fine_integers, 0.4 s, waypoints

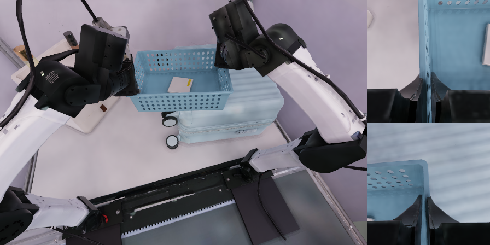R 297 -244 372, 84 -28 -46, -32 -95 0, 4. L 281 48 350, 79 -29 -54, -30 -95 7, 5. Camera -116 3 720, 51 -15 -85, -27 -96 0
29680,-24423,37177,25146,-4177,15327,428,28139,4791,34964,25684,-3369,13762,477

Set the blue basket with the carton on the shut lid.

32545,-33517,37676,25233,-4080,16071,0,31469,-5337,35101,25403,-4070,14494,0
